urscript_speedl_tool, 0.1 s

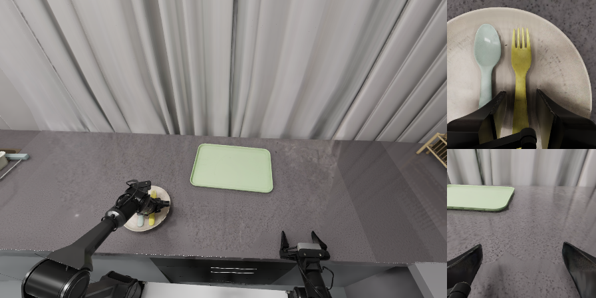R 283 735 271, 2 23 97, 100 -2 -1, 100. L -271 768 382, -8 94 33, 99 2 17, 35. Camera 787, 1 73 68, 100 -2 0

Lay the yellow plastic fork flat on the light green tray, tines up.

speedl(in_tool([0.000, 0.000, 0.000, 0.00, 0.00, 0.00]), a=5) # right
rq_move(0) # right
speedl(in_tool([-0.006, 0.001, 0.009, 0.05, -0.08, -0.01]), a=5) # left
rq_move(168) # left
